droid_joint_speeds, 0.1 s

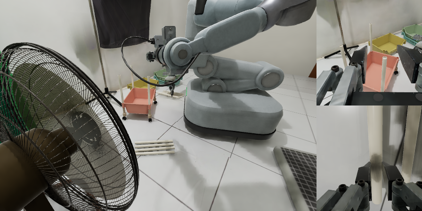R joints -65 34 -23 103 112 -26 50, 168 -252 47, -8 9 -99, -25 -97 -7, 15. L joints 149 -40 -95 -108 -69 -18 75, 240 338 529, 49 -85 -19, -86 -50 1, 40. Camera 76 1033 657, 16 -85 -50, -98 -19 0

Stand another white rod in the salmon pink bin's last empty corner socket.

[-0.16, -0.54, 0.06, 0.36, -0.59, 0.02, -1.23, 1.00, 0.00, 0.00, 0.00, 0.00, 0.00, 0.00, 0.00, 0.60]
